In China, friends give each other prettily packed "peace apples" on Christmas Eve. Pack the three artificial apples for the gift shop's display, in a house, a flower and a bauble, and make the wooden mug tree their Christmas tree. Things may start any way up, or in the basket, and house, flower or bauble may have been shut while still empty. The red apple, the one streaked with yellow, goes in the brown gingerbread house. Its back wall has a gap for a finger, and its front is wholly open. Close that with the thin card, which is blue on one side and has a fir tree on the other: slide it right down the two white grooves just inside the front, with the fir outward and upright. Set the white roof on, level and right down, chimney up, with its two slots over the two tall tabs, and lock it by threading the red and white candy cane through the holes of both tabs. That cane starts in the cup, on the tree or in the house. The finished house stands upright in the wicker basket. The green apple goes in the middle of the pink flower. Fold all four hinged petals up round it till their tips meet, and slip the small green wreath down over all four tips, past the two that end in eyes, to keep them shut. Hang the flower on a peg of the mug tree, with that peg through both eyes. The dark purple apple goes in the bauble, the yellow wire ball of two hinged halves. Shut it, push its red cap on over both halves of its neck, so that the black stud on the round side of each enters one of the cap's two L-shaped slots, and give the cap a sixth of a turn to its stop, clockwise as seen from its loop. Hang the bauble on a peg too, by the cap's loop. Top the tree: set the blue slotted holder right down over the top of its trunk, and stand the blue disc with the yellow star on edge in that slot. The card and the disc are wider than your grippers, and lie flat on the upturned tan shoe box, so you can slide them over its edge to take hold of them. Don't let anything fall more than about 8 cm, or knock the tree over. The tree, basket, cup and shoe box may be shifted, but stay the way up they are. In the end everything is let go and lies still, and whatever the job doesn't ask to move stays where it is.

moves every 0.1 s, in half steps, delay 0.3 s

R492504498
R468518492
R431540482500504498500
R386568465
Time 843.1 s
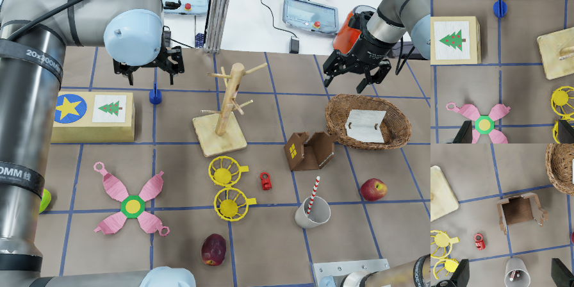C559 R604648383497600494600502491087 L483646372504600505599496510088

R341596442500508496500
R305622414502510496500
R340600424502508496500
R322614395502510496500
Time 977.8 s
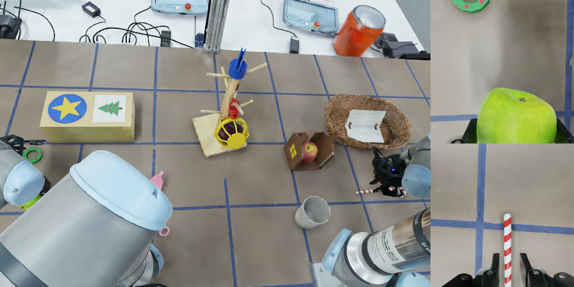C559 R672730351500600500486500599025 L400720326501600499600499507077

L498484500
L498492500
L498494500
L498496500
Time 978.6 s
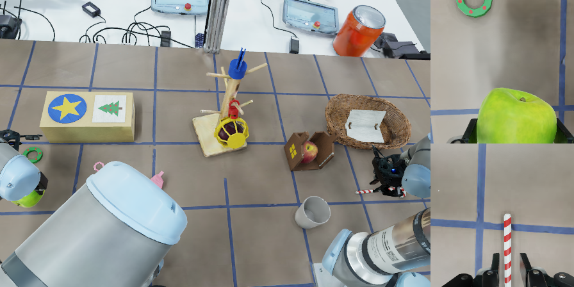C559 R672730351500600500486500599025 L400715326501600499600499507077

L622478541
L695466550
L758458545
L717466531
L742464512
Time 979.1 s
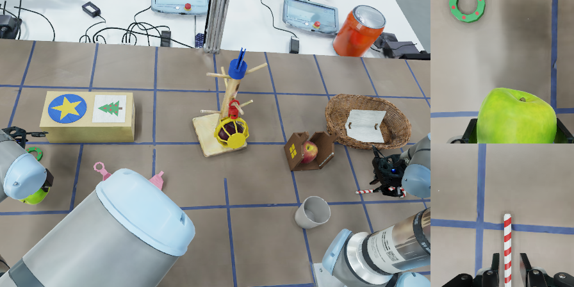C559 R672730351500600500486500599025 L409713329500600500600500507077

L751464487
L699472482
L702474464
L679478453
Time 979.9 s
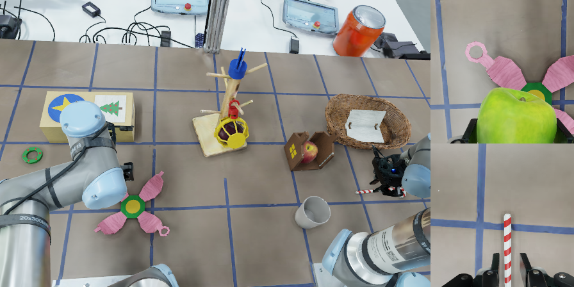C559 R672730351500600500486500599025 L461705330500600500600500507077

L519502491
L510502495
L506502496
L502502496
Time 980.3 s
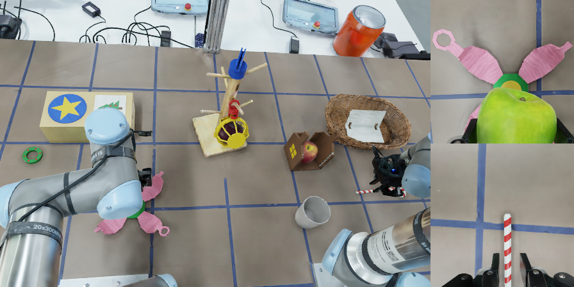C559 R672730351500600500486500599025 L468704327500600500600500507077

hold
hold
hold
hold
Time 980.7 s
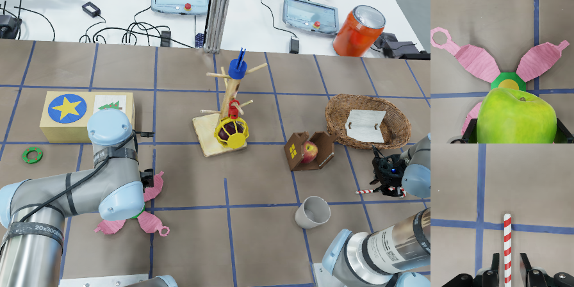C559 R672730351500600500486500599025 L469704326500600499600500507077

hold
L498512504
L498524504
L498536506
L498542506
L498538506
L500540504
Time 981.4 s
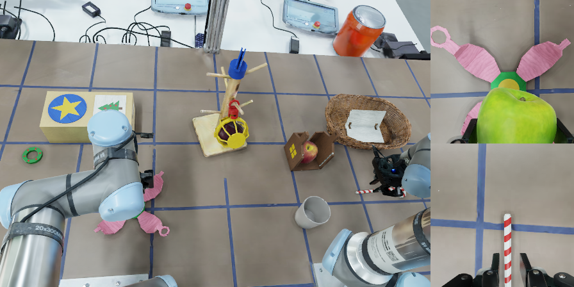C559 R672730351500600500486500599025 L469706327500600499600500507077

L500540502
L500544502
L500546500
L500548500
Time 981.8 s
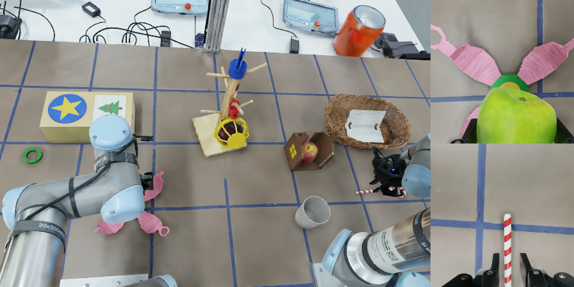C559 R672730351500600500486500599025 L469711327500600499600500507077

L500550500
L500550502
L500550502
L500550502
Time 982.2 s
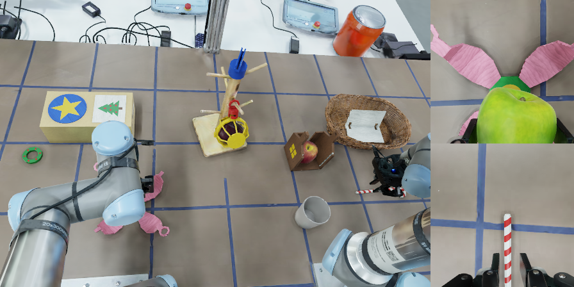C559 R672730351500600500486500599025 L469716327500600499600500507077

L500550500
L502550500
L502544500
L502538500
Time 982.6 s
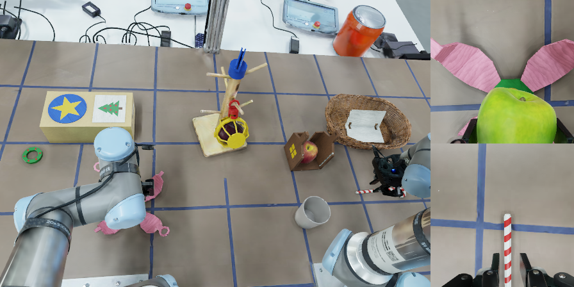C559 R672730351500600500486500599025 L469722327500600499600500507077

L502532500
L502522502500498500514
L500514502500498500510
L500508502500498500510
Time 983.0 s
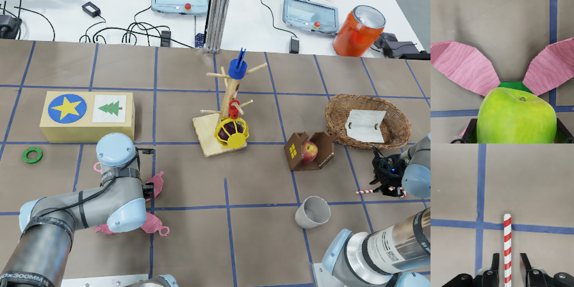C559 R672730351500600500486500599025 L469727327500600499600500507077

L502504500500500500510
L502502500500500500510
hold
hold
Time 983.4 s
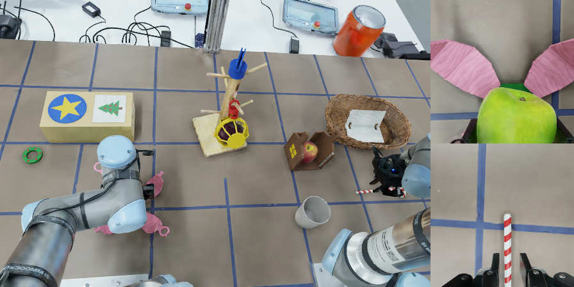C559 R672730351500600500486500599025 L469729327500600499600500507088

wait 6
L498488500
L498476500
L498464500
L498454502
L498452502
